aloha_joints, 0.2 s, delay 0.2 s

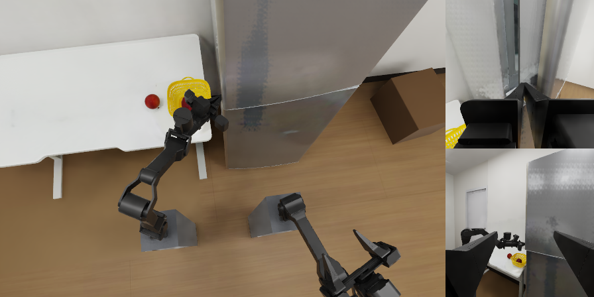R joints 15 12 113 -85 -11 0, -124 -249 556, 85 45 28, 45 -89 5, 86. L joints -29 95 53 39 21 0, 403 -43 335, 65 -76 -6, -76 -65 2, 0. Camera -85 14 1224, 32 -4 -95, -13 -99 0
[-0.504, 1.660, 0.917, 0.686, 0.361, -0.006, 0.00, 0.268, 0.203, 1.979, -1.485, -0.200, 0.004, 1.00]

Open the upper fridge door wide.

[-0.515, 1.639, 0.897, 0.684, 0.373, -0.006, 0.00, 0.268, 0.203, 1.979, -1.485, -0.200, 0.004, 1.00]
